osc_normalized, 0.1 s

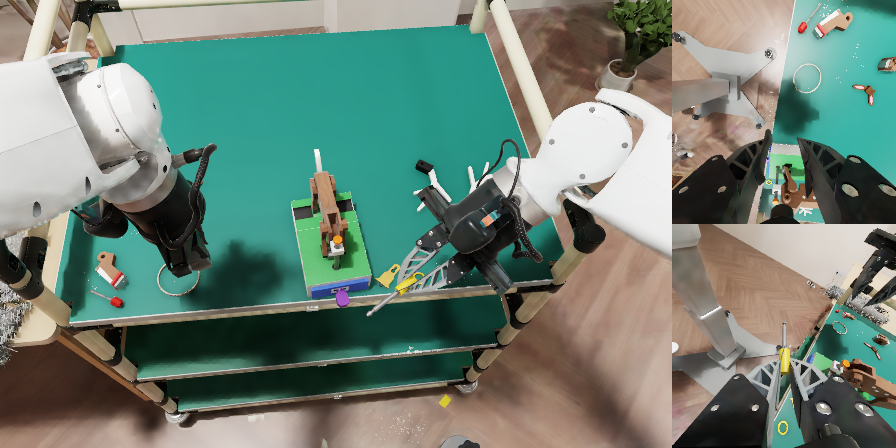R 435 -106 154, -25 68 -69, 81 54 24, 12. L 505 138 159, 4 -18 -98, 98 20 0, 32. Camera 179 6 746, 51 -5 -86, -9 -100 1

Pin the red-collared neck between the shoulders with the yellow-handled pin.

[0.035, -0.095, -0.026, -0.009, 0.035, -0.066, 1.00, -0.002, 0.042, -0.017, 0.059, -0.011, -0.051, 0.22]
